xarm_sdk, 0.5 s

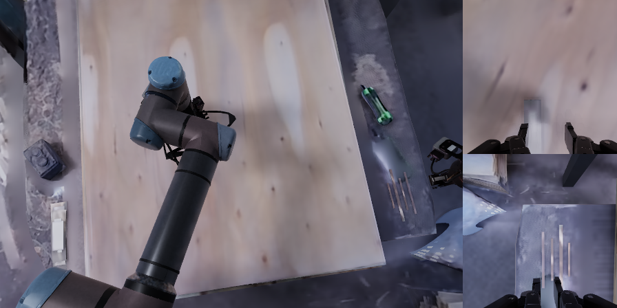R 501 -570 164, 0 0 -100, 0 100 0, 18. L 780 104 134, 0 0 -100, -41 91 0, 46. Camera 392 17 1141, 26 -4 -96, -14 -99 0
right.set_servo_cartesian([500.8, -569.8, 164.1, 179.8, -0.2, 179.9])
right.set_gripper_position(172)
left.set_servo_cartesian([780.2, 104.2, 134.2, 180.0, 0.1, -155.5])
left.set_gripper_position(446)

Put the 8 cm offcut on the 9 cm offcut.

right.set_servo_cartesian([500.8, -569.8, 164.1, 179.9, -0.1, 179.8])
right.set_gripper_position(174)
left.set_servo_cartesian([789.5, 88.7, 105.2, 179.9, 0.1, -154.7])
left.set_gripper_position(447)
